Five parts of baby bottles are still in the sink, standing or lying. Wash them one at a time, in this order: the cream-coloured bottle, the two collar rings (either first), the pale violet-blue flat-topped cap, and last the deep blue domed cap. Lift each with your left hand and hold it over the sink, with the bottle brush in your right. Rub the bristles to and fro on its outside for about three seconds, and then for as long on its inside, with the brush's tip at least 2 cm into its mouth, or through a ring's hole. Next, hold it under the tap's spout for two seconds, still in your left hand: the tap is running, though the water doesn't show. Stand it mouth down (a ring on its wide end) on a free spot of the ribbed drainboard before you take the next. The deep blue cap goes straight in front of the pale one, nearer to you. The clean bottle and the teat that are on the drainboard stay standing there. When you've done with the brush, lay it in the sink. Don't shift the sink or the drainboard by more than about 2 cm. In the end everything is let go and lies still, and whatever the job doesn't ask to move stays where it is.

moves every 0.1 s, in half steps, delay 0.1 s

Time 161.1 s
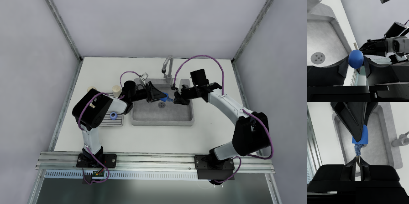C560 R532694367426565518523498597011 L522691374595508531518407468048

R507512507
R507512507
R505510507
R503506504
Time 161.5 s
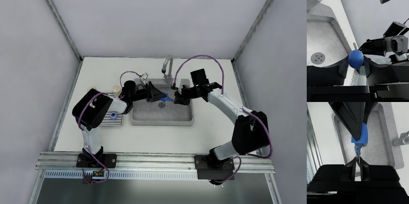C560 R533695368426565517524500597011 L522690374595508531518407468048

hold
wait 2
R517502493502504500490
R536508486500510500490
R557518466497512496490
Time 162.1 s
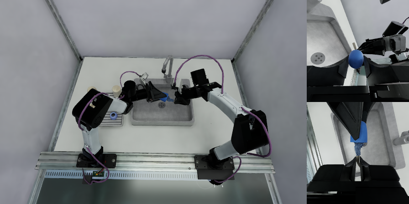C560 R534695368427565518525501597011 L522690374595508531518407468048

R569528443495510495490
R583534428492506489490
R594538422487504484490
R614516441486506476490 L501504526519494503490
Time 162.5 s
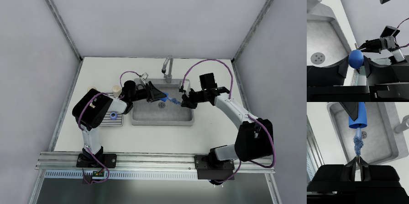C560 R545697363429567522532502595011 L522690374595508531518407468048

R625494458485508472490 L499506553536486508490
R634470476487510470490 L502512589549480512490
R639448496490512467490 L500526616555472515490
R634456501489512470490 L500542626549470516490
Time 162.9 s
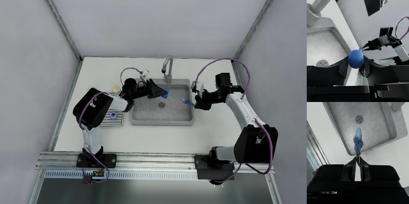C560 R563693362438574526540502592011 L523688380594503535520414454048

R625472496483512475490 L497546620544472517490
R598490489482510479490 L499538596535478514490
R575494487485506484490 L497528574526482510490
R540502483488502488490 L494526546516488507490
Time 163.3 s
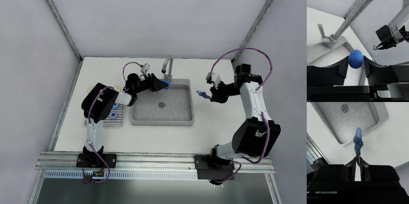C560 R583685367448579531549499587011 L524691397589500546531427439048

R521508480488498490490 L493526528509490505490
R511512480490498492490 L493526517503492504490
R507514483490498492490 L492526514502494502490
R508512486493498493490 L492526514
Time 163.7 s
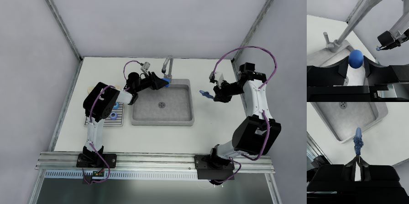C560 R584685366448580530549500587011 L524691399588499548533430437048

R508512486493498493490 L494526511
R506510489493498493490 L494526511
R505508491495500495490 L495514507
R501506494 L496502503
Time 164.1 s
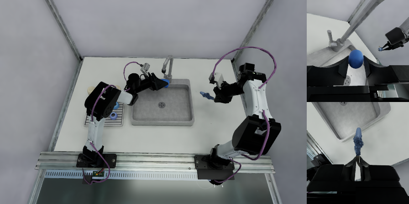C560 R585686365450582528549501587011 L524694400587500549535430438048

L498496500
hold
hold
hold
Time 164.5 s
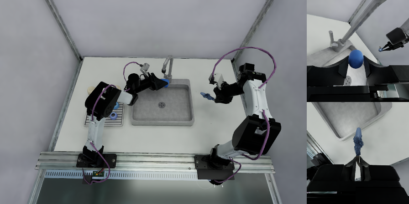C560 R586686364452583527549501587011 L524694401587499549535430437048

hold
hold
hold
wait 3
R498496502
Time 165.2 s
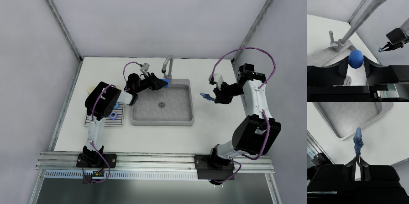C560 R586687364451583526549501587011 L524694401587499550535430437048

R498496502
R498496502
R500496502
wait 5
L475514494496480513490
L448528491492462524490
